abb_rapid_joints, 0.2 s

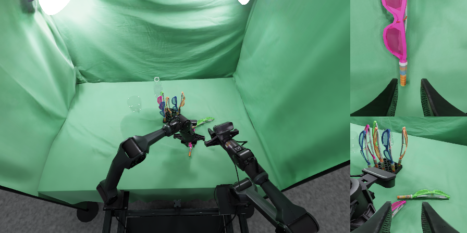R joints 22 45 -25 -1 13 1, 250 -196 227, 82 33 -47, 38 -93 -1, 28. L joints -53 126 -103 -12 68 -39, 248 -97 68, -14 -18 -97, -20 -96 21, 28. Camera -170 -18 1026, 53 0 -85, -2 -100 -2
T_ROB_R: MoveAbsJ [21.7,44.7,-25.2,-1.0,12.9,0.7], vmax, fine, tool0;
T_ROB_R: g_MoveTo 27.7;
T_ROB_L: MoveAbsJ [-52.7,126.3,-103.2,-11.7,67.7,-39.4], vmax, fine, tool0;
T_ROB_L: g_MoveTo 27.8;

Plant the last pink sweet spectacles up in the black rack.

T_ROB_R: MoveAbsJ [21.7,44.7,-25.2,-1.1,12.9,0.8], vmax, fine, tool0;
T_ROB_R: g_MoveTo 28.3;
T_ROB_L: MoveAbsJ [-53.0,127.1,-103.8,-11.6,68.2,-39.5], vmax, fine, tool0;
T_ROB_L: g_MoveTo 28.5;
